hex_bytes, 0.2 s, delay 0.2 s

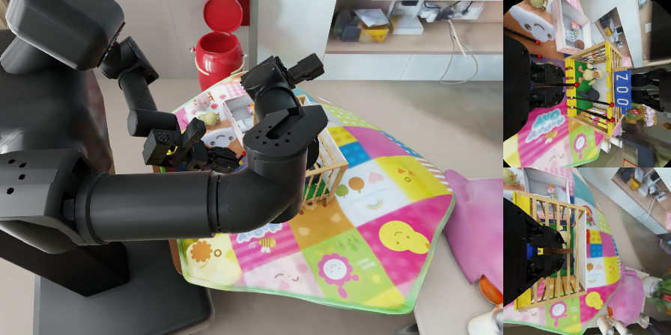R 139 662 586, 47 87 16, 32 0 -95, 12. L -52 773 545, 80 56 23, 27 2 -96, 8. Camera 915, 0 83 56, 100 0 0

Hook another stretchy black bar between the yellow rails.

800800800800800800FFF85584689181EB137DDFFF
